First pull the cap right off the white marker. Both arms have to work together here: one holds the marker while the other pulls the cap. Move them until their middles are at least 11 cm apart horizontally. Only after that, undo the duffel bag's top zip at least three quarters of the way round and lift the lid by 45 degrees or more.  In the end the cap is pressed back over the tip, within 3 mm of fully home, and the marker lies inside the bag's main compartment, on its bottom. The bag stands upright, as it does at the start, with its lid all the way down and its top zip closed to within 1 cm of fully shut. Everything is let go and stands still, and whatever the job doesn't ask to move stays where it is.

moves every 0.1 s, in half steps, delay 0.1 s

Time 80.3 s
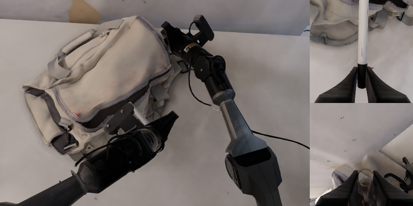C566 R506696393455544578552583482023 L496689310518589541570459559013

L437478544510504503490
L456478527510504503490
L456474529516504505490
L448468535524504506490
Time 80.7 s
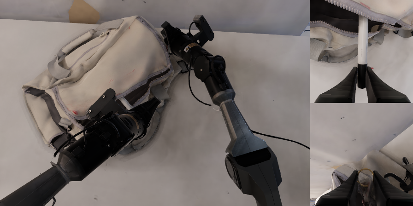C566 R506696393455544578552583482023 L486685317518587546570456556013

L454472531524504506490
L449474541527504508490
L443476548527504510490
L453482541523504509490
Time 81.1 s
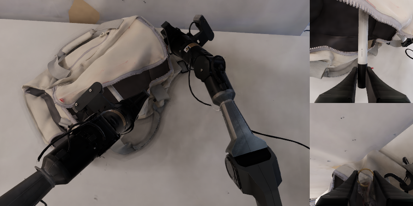C566 R506696393455544578552583482023 L479681322516581556572452550013

L449486545519504509490
L445488552517504509490
L453492543512504507490
L451496547508504505490
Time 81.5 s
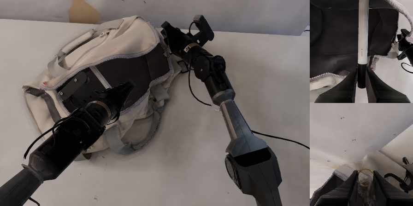C566 R506696393455544578552583482023 L471678331514576564574449544013

L447500551506504506490
L459502543504504504490
L459506547
L455510555
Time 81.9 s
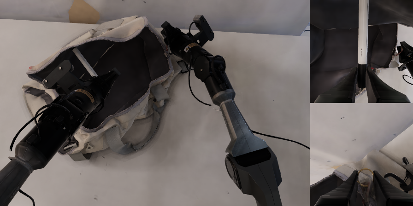C566 R506696393455544578552583482023 L461676338513573567576449541013

L473512542
L493514522496502500490
L532522502490500501490
L561532490482498501490
